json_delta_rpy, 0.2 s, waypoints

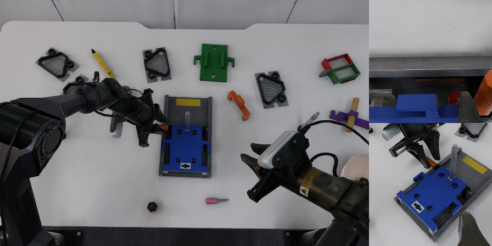R 180 -143 250, 56 58 -59, 68 -73 -5, 26. L 324 65 54, -3 -51 -86, 100 -4 -1, 31. Camera -1 1 858, 38 0 -92, -1 -100 0

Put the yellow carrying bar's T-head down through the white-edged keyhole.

{"right": {"position": {"x": -0.3, "y": -0.9, "z": 0.1}, "rotation": {"roll": 0.0, "pitch": 0.3, "yaw": 0.0}}, "left": {"position": {"x": 0.2, "y": 20.0, "z": 30.0}, "rotation": {"roll": -0.3, "pitch": 0.1, "yaw": -0.1}, "grip": 0.38}}
